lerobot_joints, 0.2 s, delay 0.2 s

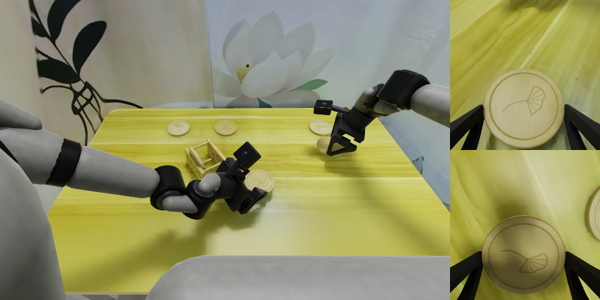R joints -39 58 -39 -106 6 49 -61, 530 -252 42, 12 23 -97, 90 -43 0, 76. L joints -67 47 -107 -110 56 -12 10, 391 -9 39, 43 -74 -52, -86 -50 -1, 74. Torso joints 520. Base. Camera 63 60 499, 69 1 -72, 1 -100 0
{"right_j1.pos": -38.9, "right_j2.pos": 58.1, "right_j3.pos": -39.4, "right_j4.pos": -105.9, "right_j5.pos": 5.8, "right_j6.pos": 49.1, "right_j7.pos": -61.0, "right_grip.pos": 84, "left_j1.pos": -66.6, "left_j2.pos": 46.5, "left_j3.pos": -106.7, "left_j4.pos": -109.6, "left_j5.pos": 56.2, "left_j6.pos": -12.0, "left_j7.pos": 10.1, "left_grip.pos": 83, "t1.pos": 520.0, "forward.pos": 0.0, "left.pos": 0.0, "turn_left.pos": 0.0}

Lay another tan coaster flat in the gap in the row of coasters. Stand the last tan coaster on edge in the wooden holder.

{"right_j1.pos": -38.9, "right_j2.pos": 58.2, "right_j3.pos": -39.4, "right_j4.pos": -106.1, "right_j5.pos": 5.9, "right_j6.pos": 49.2, "right_j7.pos": -61.1, "right_grip.pos": 69, "left_j1.pos": -68.0, "left_j2.pos": 47.4, "left_j3.pos": -106.7, "left_j4.pos": -111.0, "left_j5.pos": 56.6, "left_j6.pos": -11.4, "left_j7.pos": 9.9, "left_grip.pos": 66, "t1.pos": 520.0, "forward.pos": 0.0, "left.pos": 0.0, "turn_left.pos": 0.0}
